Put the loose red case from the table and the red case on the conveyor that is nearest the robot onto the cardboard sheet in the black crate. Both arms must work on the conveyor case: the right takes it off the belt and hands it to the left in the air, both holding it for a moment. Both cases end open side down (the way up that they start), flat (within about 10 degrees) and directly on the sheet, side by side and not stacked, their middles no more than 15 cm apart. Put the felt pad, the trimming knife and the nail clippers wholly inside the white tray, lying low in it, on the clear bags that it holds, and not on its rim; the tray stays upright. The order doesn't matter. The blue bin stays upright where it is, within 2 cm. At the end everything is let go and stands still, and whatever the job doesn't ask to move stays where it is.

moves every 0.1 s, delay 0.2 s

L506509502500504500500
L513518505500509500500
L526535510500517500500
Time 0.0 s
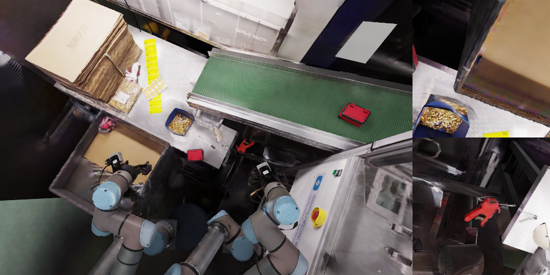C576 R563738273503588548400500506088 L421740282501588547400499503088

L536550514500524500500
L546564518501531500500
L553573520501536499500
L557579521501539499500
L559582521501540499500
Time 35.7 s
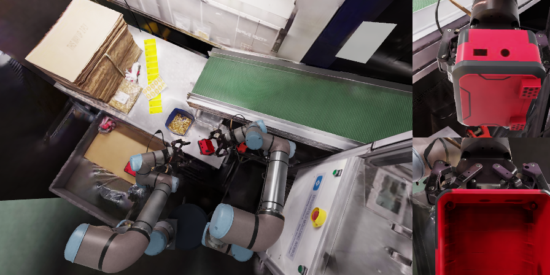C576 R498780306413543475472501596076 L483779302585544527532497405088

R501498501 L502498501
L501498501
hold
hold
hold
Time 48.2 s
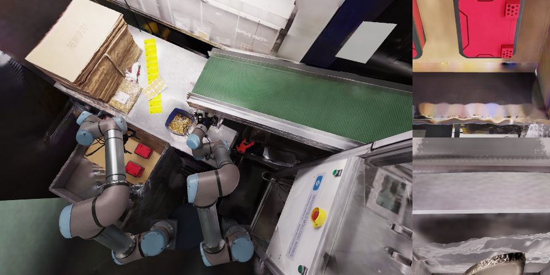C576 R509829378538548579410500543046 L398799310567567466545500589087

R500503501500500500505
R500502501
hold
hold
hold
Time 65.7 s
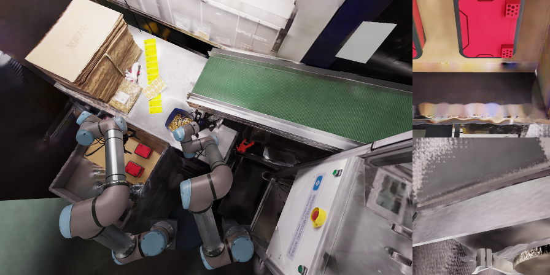C576 R514829368571548551441500581042 L398799310567567466545500589087

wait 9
R496493493
R493487486
R485480470
R477474456
R474459448
R473445445
R475433448
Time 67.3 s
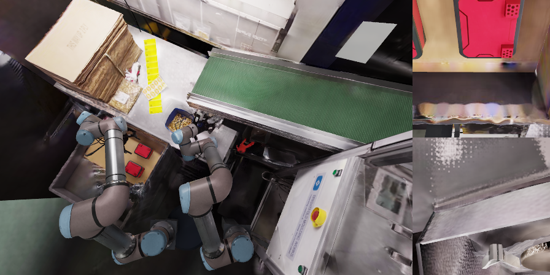C576 R511825362571548551441500581042 L398799310567567466545500589087

R478426453
R482434462
R486443469
R491460479
R494474487
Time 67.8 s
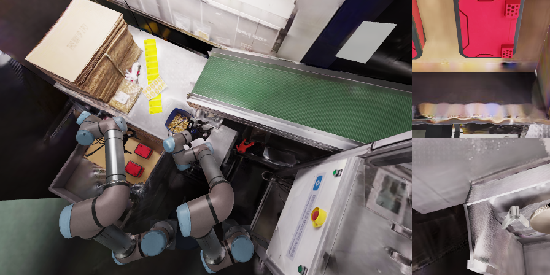C576 R504807347571548551441500581042 L398799310567567466545500589087

R497485493
R498492497
R499496498
R499497499
hold
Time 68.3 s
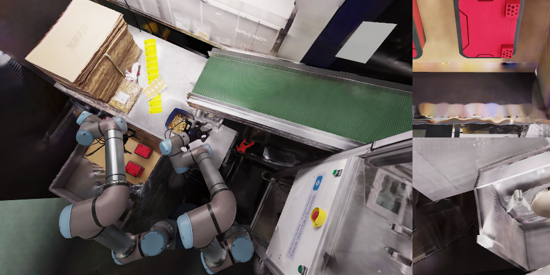C576 R502799343571548551441500581042 L398799310567567466545500589087

hold
hold
hold
hold
hold
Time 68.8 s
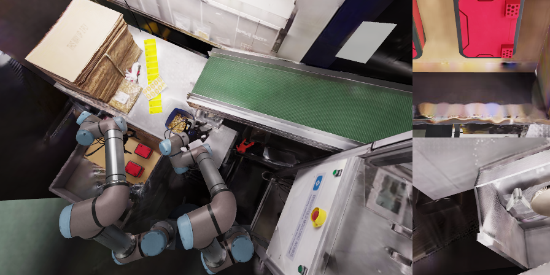C576 R502799343571548551441500581042 L398799310567567466545500589087

hold
hold
hold
hold
hold
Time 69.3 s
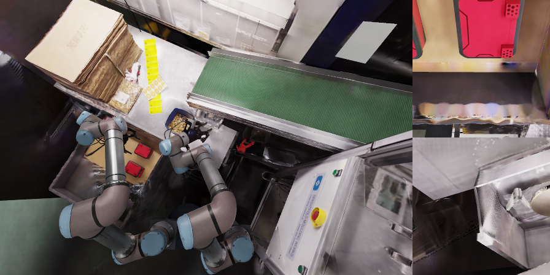C576 R502799343571548551441500581042 L398799310567567466545500589087

hold
hold
hold
hold
hold
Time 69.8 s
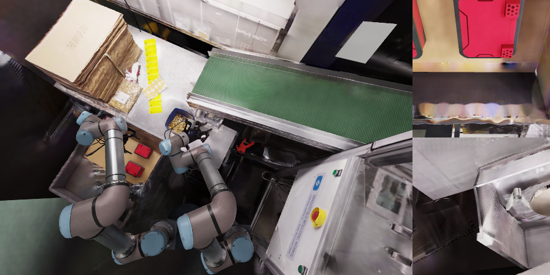C576 R502799343571548551441500581042 L398799310567567466545500589087

done
